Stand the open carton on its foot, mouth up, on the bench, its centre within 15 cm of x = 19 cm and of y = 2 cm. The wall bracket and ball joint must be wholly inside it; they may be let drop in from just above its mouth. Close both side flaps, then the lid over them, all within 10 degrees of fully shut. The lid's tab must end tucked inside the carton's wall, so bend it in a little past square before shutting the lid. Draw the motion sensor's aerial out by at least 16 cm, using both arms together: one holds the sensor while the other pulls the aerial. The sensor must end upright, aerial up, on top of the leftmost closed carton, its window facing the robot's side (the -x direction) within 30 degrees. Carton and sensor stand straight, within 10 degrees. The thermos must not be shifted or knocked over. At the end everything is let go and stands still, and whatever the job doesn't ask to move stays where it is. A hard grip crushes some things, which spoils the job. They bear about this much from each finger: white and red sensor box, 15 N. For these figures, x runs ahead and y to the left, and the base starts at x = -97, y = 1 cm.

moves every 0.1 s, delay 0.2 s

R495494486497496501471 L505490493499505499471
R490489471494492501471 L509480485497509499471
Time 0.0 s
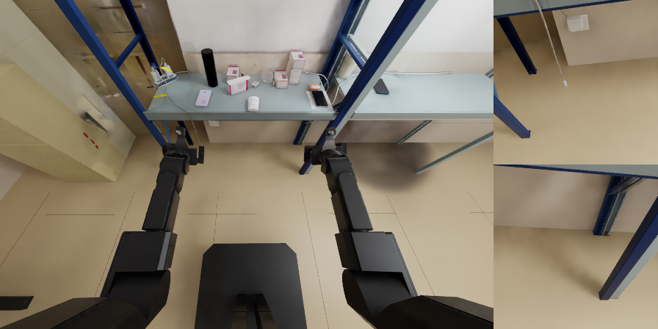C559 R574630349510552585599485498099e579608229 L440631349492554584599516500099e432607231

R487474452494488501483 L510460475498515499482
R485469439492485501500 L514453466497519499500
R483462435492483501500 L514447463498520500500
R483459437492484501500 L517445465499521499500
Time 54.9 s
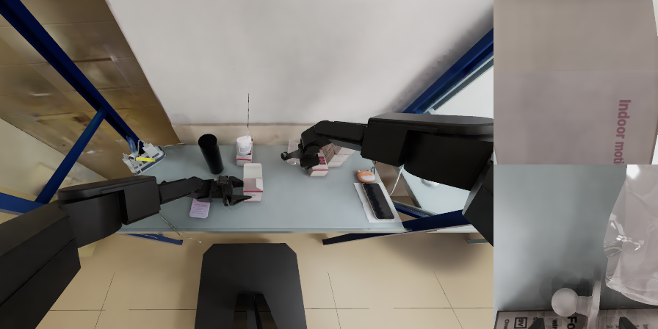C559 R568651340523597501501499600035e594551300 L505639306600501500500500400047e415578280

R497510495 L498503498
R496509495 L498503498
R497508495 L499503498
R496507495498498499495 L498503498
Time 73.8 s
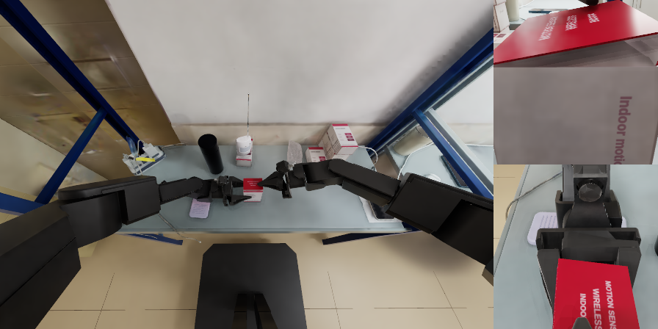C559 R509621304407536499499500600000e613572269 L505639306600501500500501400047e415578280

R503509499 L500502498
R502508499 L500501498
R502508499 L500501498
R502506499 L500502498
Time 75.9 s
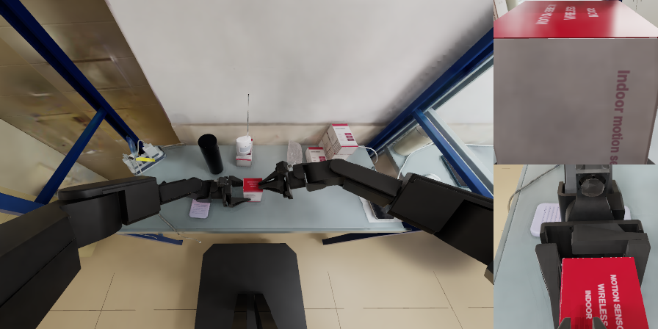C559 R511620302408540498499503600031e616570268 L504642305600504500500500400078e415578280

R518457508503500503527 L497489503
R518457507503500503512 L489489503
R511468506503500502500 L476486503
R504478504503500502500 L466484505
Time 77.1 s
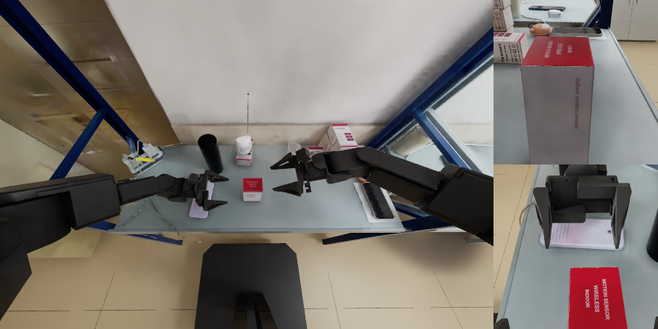C559 R519606303408538499499501600069e623561266 L484630303600504500500499400084e398567275

L503491506
L502491506
L502492505
L501495503
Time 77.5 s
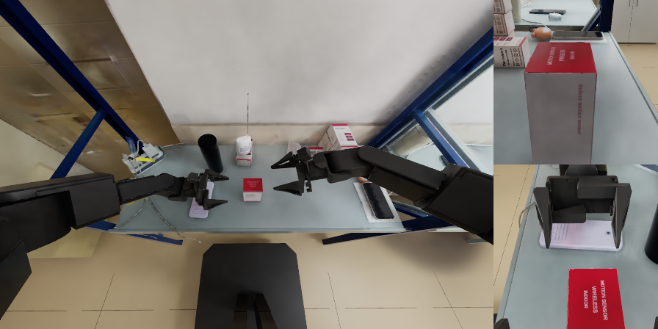C559 R519605303408538499499501600069e624561266 L484629304600503500500500400084e398567275

L501498501
hold
hold
hold
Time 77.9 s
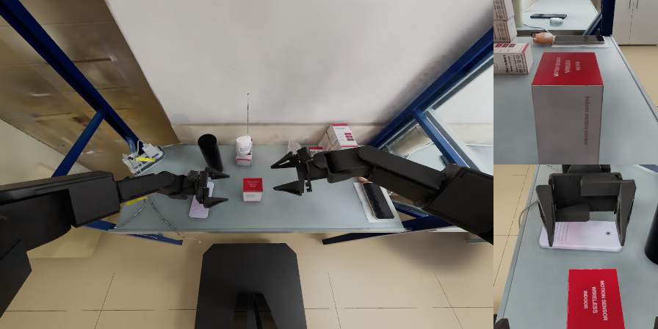C559 R519605303408538499499501600069e624561266 L484628305600502499499500400084e398566276

hold
hold
hold
hold
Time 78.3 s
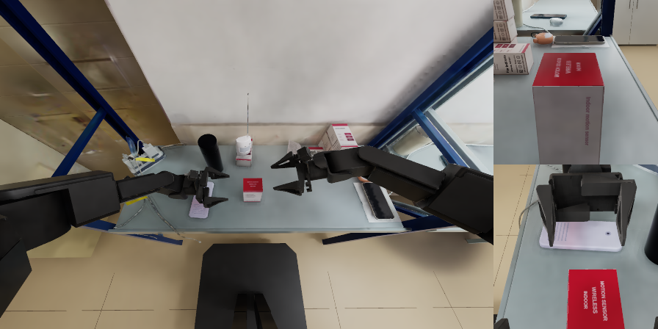C559 R519605303408538499499501600069e624561266 L484628305600502499499500400084e398566276

hold
hold
hold
hold
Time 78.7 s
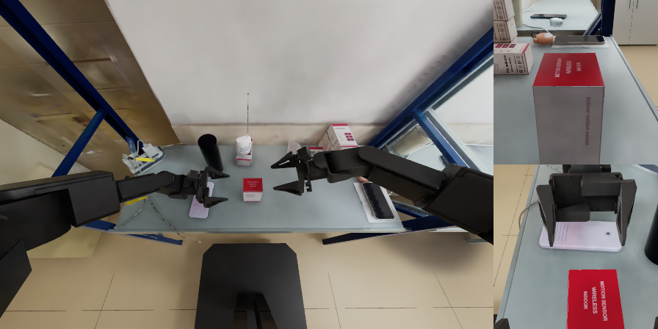C559 R519605303408538499499501600069e624561266 L484628305600502499499500400084e398566276

hold
hold
hold
hold
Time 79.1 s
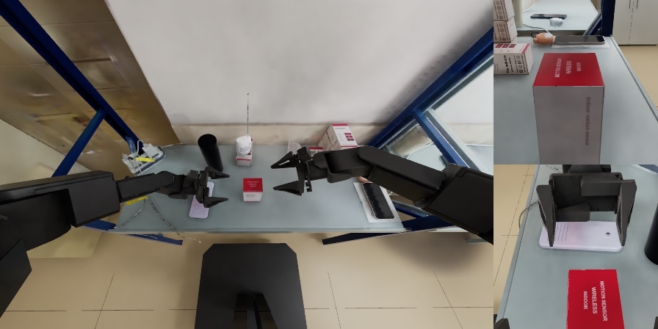C559 R519605303408538499499501600069e624561266 L484628305600502499499500400084e398566276

done
